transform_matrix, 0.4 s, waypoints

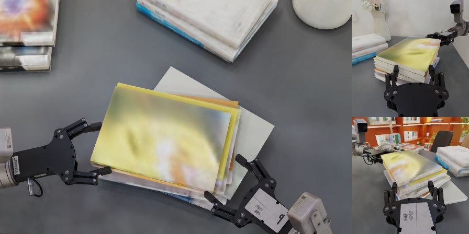R 305 -4 102, 30 95 -6, 95 -30 0, 70. L 267 207 101, 62 -79 -1, -79 -62 0, 69. Camera 120 3 801, 33 15 -93, 41 -91 0
right matrix: 0.018 0.953 0.303 0.305 0.062 -0.303 0.951 -0.004 0.998 0.001 -0.064 0.102; gripper: 0.070
left matrix: 0.008 -0.788 0.616 0.267 -0.012 -0.616 -0.788 0.207 1.000 -0.001 -0.015 0.101; gripper: 0.069

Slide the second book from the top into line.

right matrix: 0.026 0.944 0.328 0.304 0.078 -0.329 0.941 -0.003 0.997 0.001 -0.082 0.099
left matrix: 0.007 -0.788 0.615 0.267 -0.019 -0.615 -0.788 0.208 1.000 -0.007 -0.019 0.098
